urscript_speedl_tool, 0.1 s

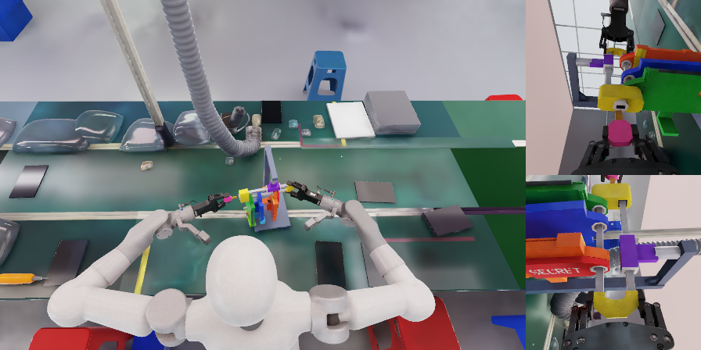R 127 976 579, -90 0 44, 0 -100 -1, 54. L -129 973 525, 89 3 45, 4 99 -14, 27. Camera 1244, 1 84 55, 100 -2 0

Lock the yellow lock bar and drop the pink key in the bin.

speedl(in_tool([0.000, 0.000, 0.000, 0.00, 0.00, 0.00]), a=5) # right
rq_move(209) # right
speedl(in_tool([-0.008, 0.000, -0.001, 0.00, 0.00, 0.00]), a=5) # left
rq_move(255) # left
